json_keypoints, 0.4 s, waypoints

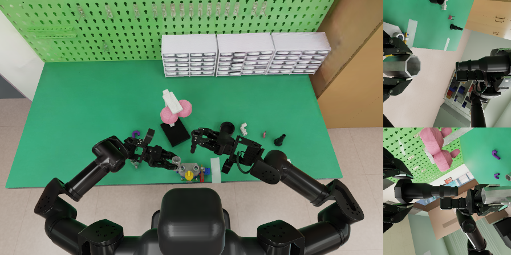R 418 -31 407, 37 93 2, -82 31 48, 45. L 353 67 251, -22 -93 -29, -91 9 41, 37. Camera 28 -7 1248, 45 0 -89, 0 -100 0
{"right": {"points": [373.6, -142.5, 403.9, 444.4, -41.1, 391.0, 391.0, -20.7, 422.6]}, "left": {"points": [379.2, 178.7, 286.2, 326.8, 69.7, 262.5, 378.3, 64.7, 239.1]}}

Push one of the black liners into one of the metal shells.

{"right": {"points": [362.1, -135.0, 389.5, 426.0, -30.7, 380.9, 384.6, -15.5, 405.4]}, "left": {"points": [392.9, 143.4, 299.4, 332.2, 40.3, 275.8, 370.5, 31.5, 256.2]}}
